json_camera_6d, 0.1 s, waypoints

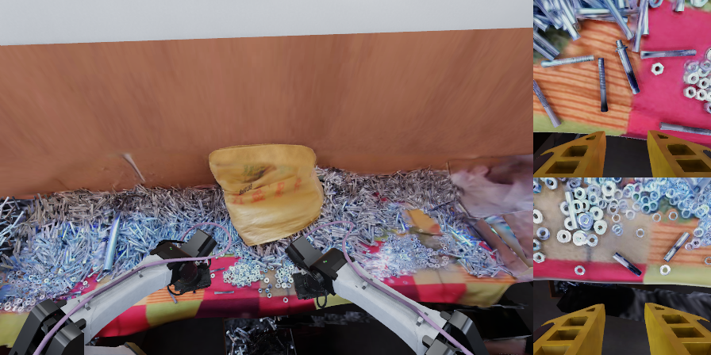R 122 323 755, -3 52 85, 98 -15 12, 30. L -211 319 788, -3 53 85, 97 -19 15, 30. Camera 1189, 1 -69 -73
{"right": {"position": [0.122, 0.323, 0.755], "rotation": [-0.191, -0.841, 0.506, 0.981, -0.148, 0.124], "gripper": 0.030}, "left": {"position": [-0.211, 0.319, 0.788], "rotation": [-0.240, -0.828, 0.508, 0.970, -0.190, 0.150], "gripper": 0.030}}

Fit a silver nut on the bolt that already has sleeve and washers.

{"right": {"position": [0.105, 0.332, 0.765], "rotation": [-0.184, -0.841, 0.509, 0.982, -0.139, 0.126], "gripper": 0.030}, "left": {"position": [-0.209, 0.334, 0.795], "rotation": [-0.271, -0.815, 0.512, 0.961, -0.197, 0.196], "gripper": 0.030}}
